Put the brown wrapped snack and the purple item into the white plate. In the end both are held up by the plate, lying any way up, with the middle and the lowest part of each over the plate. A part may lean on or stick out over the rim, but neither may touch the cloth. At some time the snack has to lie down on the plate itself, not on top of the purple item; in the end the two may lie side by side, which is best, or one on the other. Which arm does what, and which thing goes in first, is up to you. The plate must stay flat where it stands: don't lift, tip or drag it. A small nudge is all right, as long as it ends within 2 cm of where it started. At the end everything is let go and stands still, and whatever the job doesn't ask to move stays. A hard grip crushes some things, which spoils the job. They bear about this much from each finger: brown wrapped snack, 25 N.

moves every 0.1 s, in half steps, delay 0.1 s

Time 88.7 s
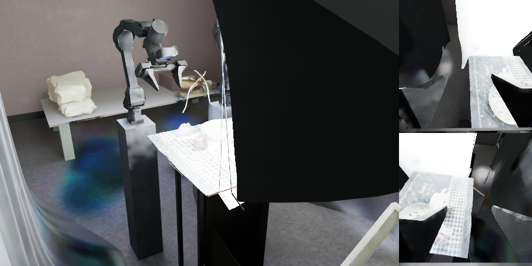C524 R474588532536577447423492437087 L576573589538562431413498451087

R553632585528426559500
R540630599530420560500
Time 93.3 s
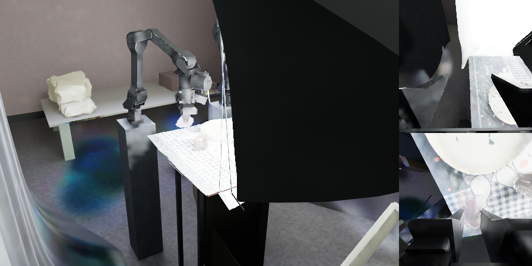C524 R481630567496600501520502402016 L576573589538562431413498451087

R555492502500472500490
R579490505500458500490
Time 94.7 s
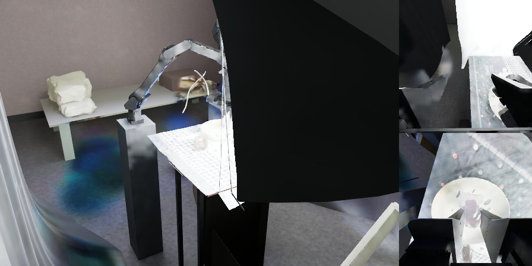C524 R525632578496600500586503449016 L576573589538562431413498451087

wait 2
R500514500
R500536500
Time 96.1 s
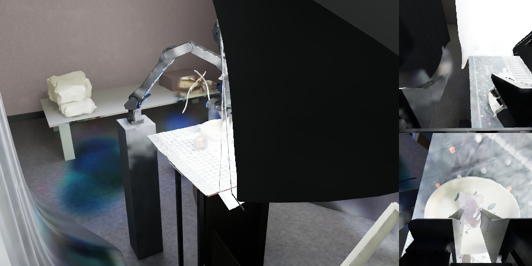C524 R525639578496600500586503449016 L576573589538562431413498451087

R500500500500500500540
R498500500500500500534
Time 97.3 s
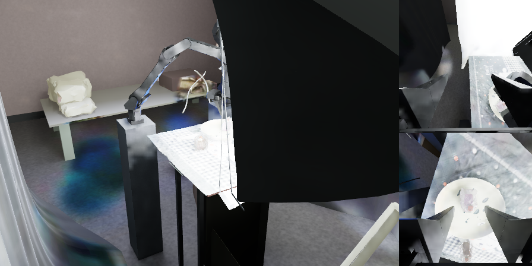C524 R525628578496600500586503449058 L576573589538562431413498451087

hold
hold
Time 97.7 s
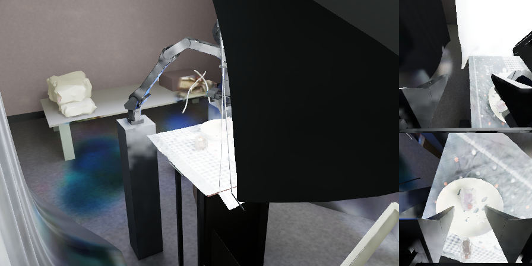C524 R525627578496600500586503449058 L576573589538562431413498451087

R495500485
R482502449500496500500
R462502404500494500500
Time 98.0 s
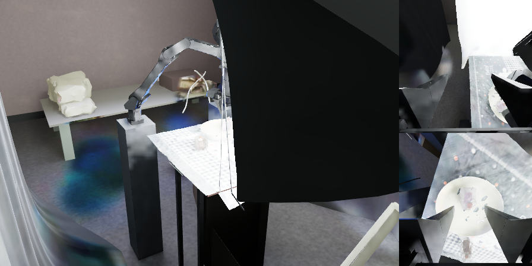C524 R524627576496600500586503449058 L576573589538562431413498451087

R440500372500492500500
R422500358500492500500
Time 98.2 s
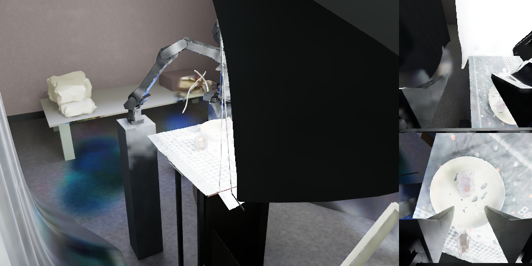C524 R520627565496600500587503451058 L576573589538562431413498451087

R412500360500492500500
R408502378500492500500
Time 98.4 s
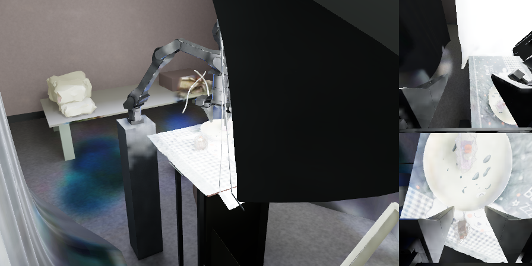C524 R511627551496600500588503453058 L576573589538562431413498451087

R420500407500494500500
R450500446
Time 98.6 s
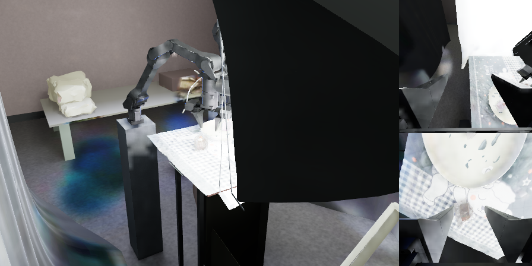C524 R502627539497600501590503456058 L576573589538562431413498451087

R482500480
hold
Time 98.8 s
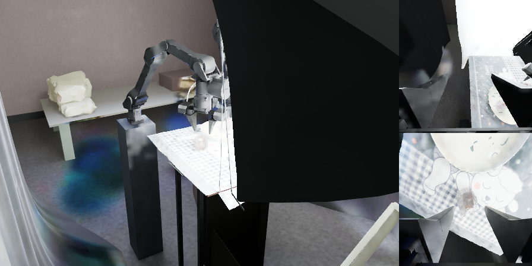C524 R498627534497600501590503457058 L576573589538562431413498451087

hold
hold
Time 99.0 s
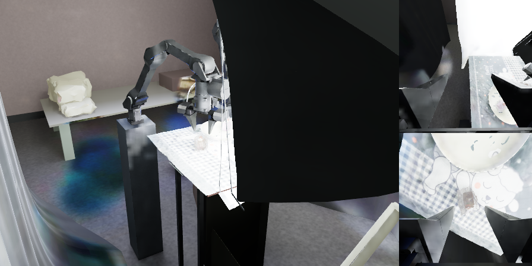C524 R498627534497600501590503457058 L576573589538562431413498451087

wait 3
R498526500500492500500
R499574504500480500500
R495588505500478500500
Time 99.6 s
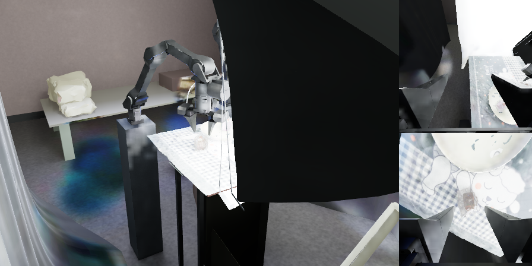C524 R498631534497600501591503460058 L576573589538562431413498451087

R495550505500488500500
R500510502
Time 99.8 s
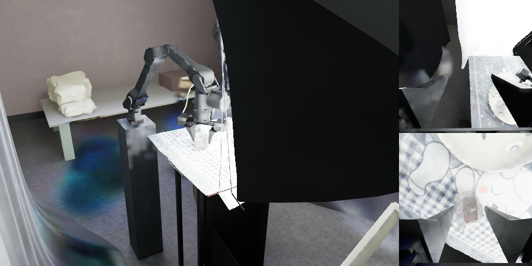C524 R498639535497600500594503467058 L576573589538562431413498451087

hold
hold
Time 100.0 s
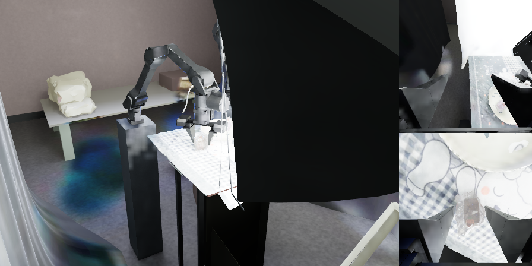C524 R497640535497600500594503467058 L576573589538562431413498451087

hold
hold
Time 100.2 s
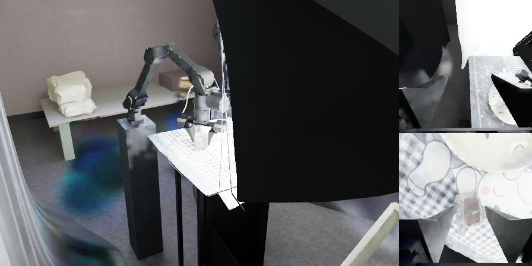C524 R497639535497600500594503467058 L576573589538562431413498451087

hold
R500500500500500500495
R500502502500500500495
R500502500500500500492
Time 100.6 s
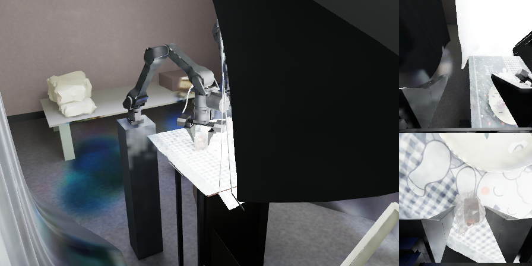C524 R497640535497600500594503467052 L576573589538562431413498451087

R500500500500500500492
R500500500500500500492
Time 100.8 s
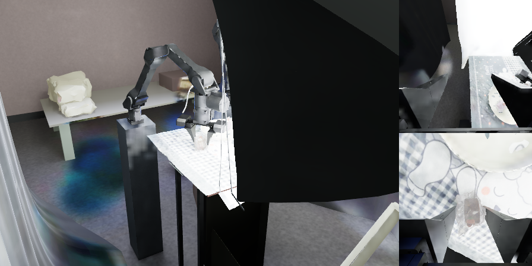C524 R497640535497600500594503467045 L576573589538562431413498451087

R500500500500500500492
R500500500500500500492
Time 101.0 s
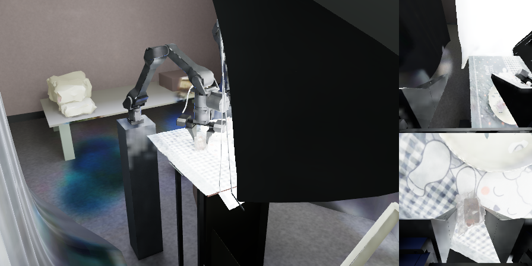C524 R497640535497600500594503467037 L576573589538562431413498451087

R500500500500500500492
R498500500500500500495
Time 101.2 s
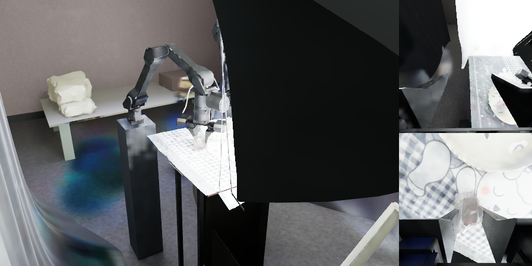C524 R497640535497600500594503467030 L576573589538562431413498451087

R500500500500500500492
R500500502500500500492
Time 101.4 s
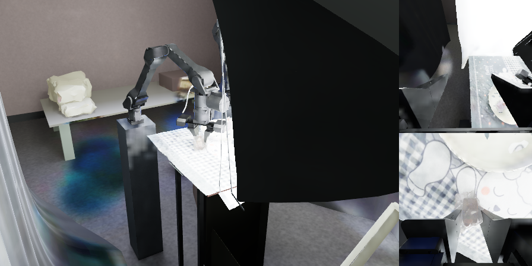C524 R497640535497600500594503467025 L576573589538562431413498451087

R500500498500500500495
R500500498500500500492
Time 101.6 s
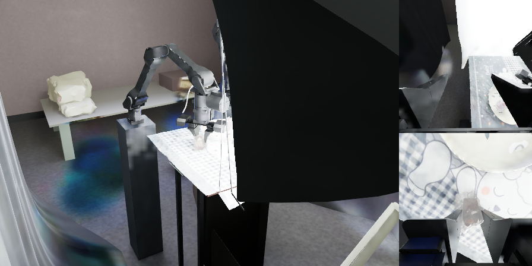C524 R497640535497600500594503467023 L576573589538562431413498451087

R500500500500500500495
R500500500500500500495
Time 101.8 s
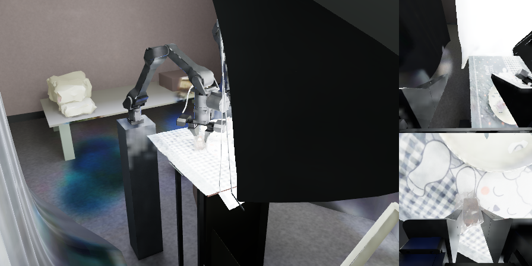C524 R497640535497600500594503467023 L576573589538562431413498451087

R500488500500500500506
R500476500
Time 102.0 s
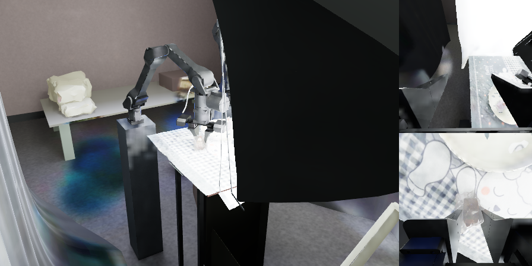C524 R497639535497600500594503467023 L576573589538562431413498451087

R500470500
R500470500
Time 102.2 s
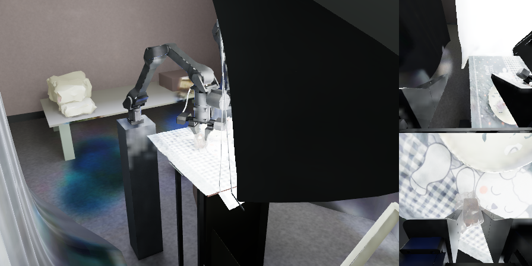C524 R498637535498600500594502467023 L576573589538562431413498451087

R500470502
R500470502
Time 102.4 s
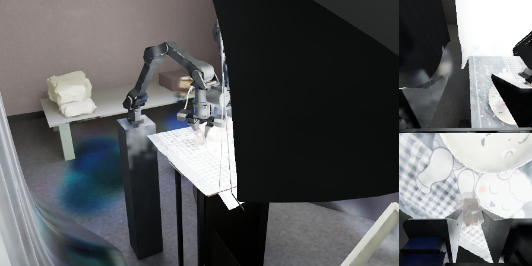C524 R498634535497600500594503467023 L576573589538562431413498451087

R500470500
R500472500
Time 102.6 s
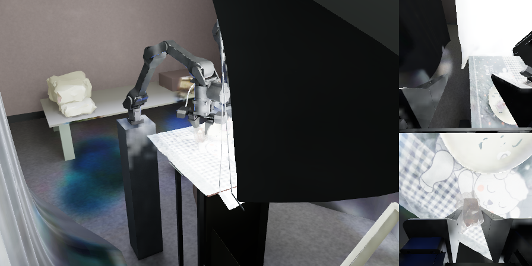C524 R498631535498600500594502467023 L576573589538562431413498451087

R500482498
R500492500
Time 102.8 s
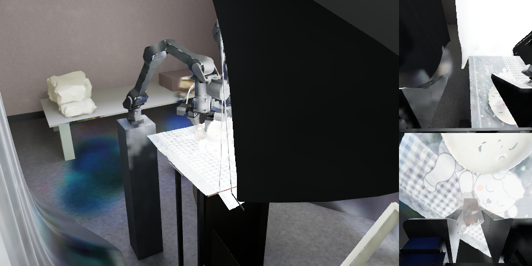C524 R498628535497600500594503467023 L576573589538562431413498451087

hold
hold
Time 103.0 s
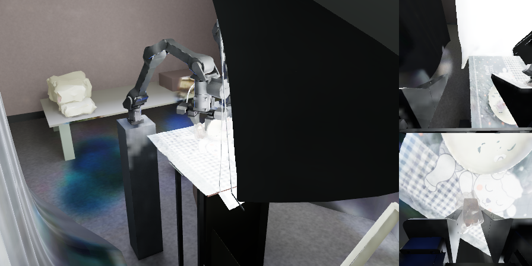C524 R498628535497600500594503467023 L576573589538562431413498451087

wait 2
R513504515500494500500
R544508552500480500500
R577514599500464500500
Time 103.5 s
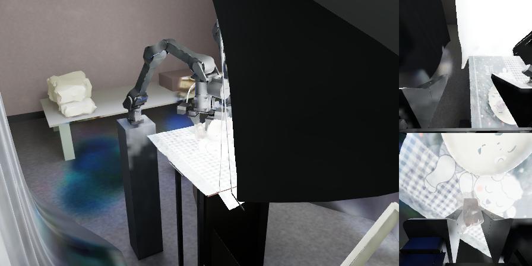C524 R499628537497600500595503470023 L576573589538562431413498451087

R587518625500456500500
R573520624500458500500
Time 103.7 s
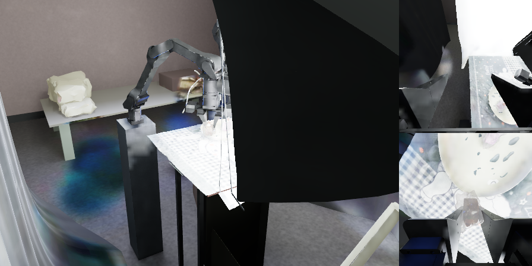C524 R508629548497600500598503483023 L576573589538562431413498451087

R545514585500472500500
R517508536500488500500
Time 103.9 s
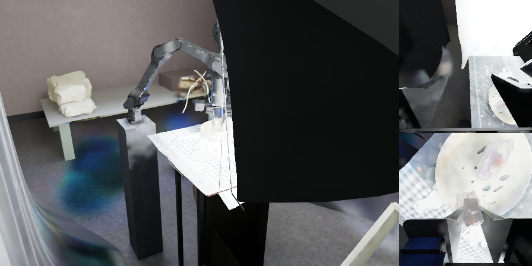C524 R515631559497600500600503497023 L576573589538562431413498451087

R503500507
hold
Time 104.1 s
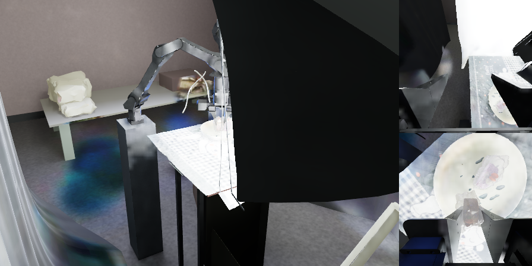C524 R516632562497600499600503499023 L576573589538562431413498451087

hold
hold
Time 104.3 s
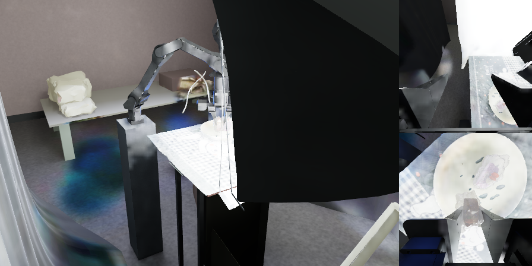C524 R516632562498600499600502499023 L576573589538562431413498451087

hold
R500514500
R500540500
R498546500
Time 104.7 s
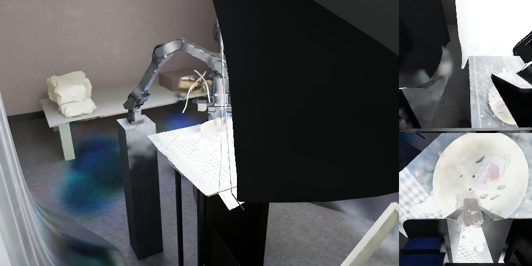C524 R516633562498600499600502499023 L576573589538562431413498451087

R500528500
R500506500
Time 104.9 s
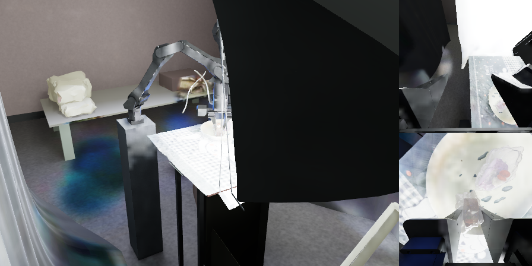C524 R516638562498600499600502499023 L576573589538562431413498451087

hold
hold
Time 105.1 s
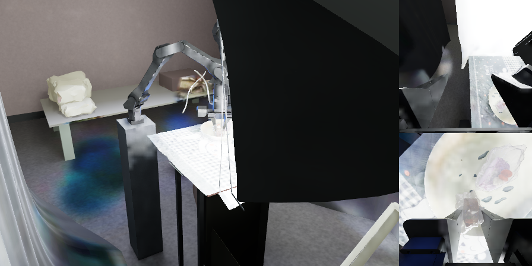C524 R516638562498600499600502499023 L576573589538562431413498451087

hold
R500500498500500500528
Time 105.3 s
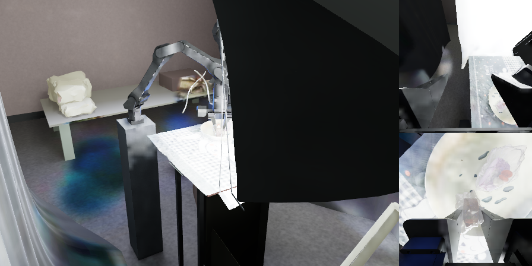C524 R516638562498600499600502499023 L576573589538562431413498451087

R500500500502502500528
R502498500500500500517
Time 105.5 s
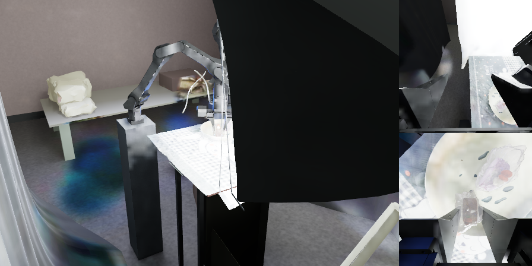C524 R516638562498600499600502499043 L576573589538562431413498451087

hold
hold
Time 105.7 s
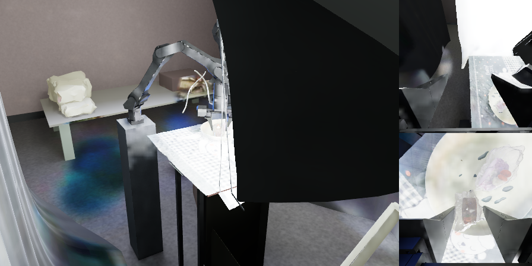C524 R516638562498600500600502499051 L576573589538562431413498451087

hold
hold
